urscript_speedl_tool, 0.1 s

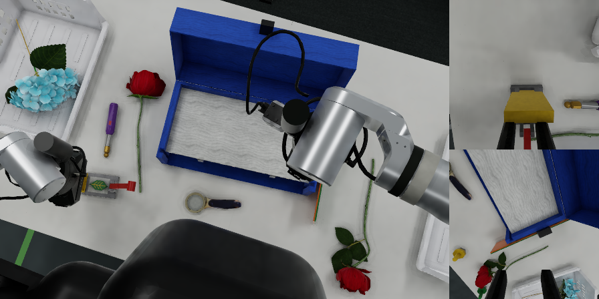R 168 794 154, 9 99 11, 55 -14 82, 38. L -342 982 120, 0 100 0, 14 0 99, 23. Camera 1071, 0 98 19, 100 0 0

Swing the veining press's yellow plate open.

speedl(in_tool([0.000, 0.000, 0.000, 0.00, 0.00, 0.00]), a=5) # right
rq_move(150) # right
speedl(in_tool([0.044, 0.001, 0.012, 0.00, 0.00, 0.00]), a=5) # left
rq_move(194) # left
